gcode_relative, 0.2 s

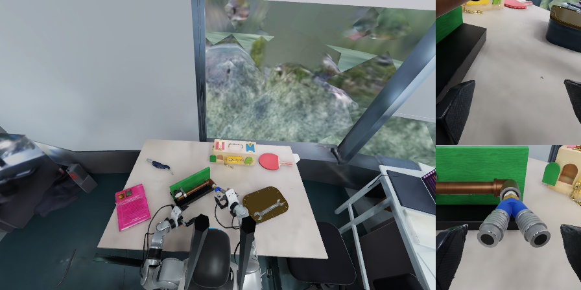R 379 -21 158, 74 59 -33, 62 -79 -1, 82. L 293 136 84, 66 -72 -22, -69 -70 19, 83. Camera -89 -6 1034, 69 3 -72, 8 -100 4

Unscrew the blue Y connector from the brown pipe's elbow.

T1 G91 G1 X0.0 Y0.0 Z0.0 A0.0 B0.0 C0.0 S79.6
